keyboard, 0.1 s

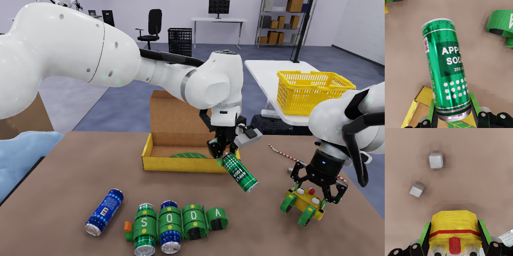R 364 540 442, -19 97 -17, 65 -1 -76, 75. L 120 474 551, 8 100 -6, -83 4 -56, 54. Camera 595, 1 54 84, 100 -1 0

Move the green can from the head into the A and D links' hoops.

R> a15 f3 e5 x40 L> a26 f7 w6 k2 e5 x40
